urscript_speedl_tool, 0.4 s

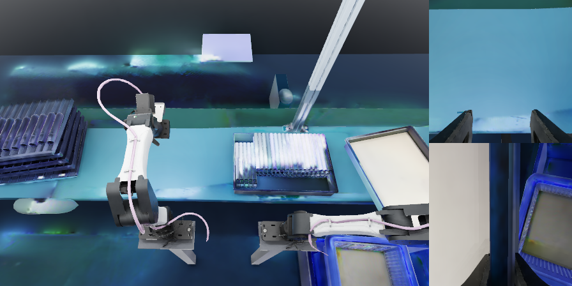R 824 957 164, 38 86 34, 19 29 -94, 13. L -224 787 526, 1 88 48, 100 -1 -2, 41. Camera 1155, -2 86 51, 100 2 0

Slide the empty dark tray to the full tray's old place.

speedl(in_tool([0.000, -0.001, -0.002, 0.00, 0.01, -0.01]), a=5) # right
rq_move(255) # right
speedl(in_tool([0.000, 0.000, 0.000, 0.00, 0.00, 0.00]), a=5) # left
rq_move(139) # left
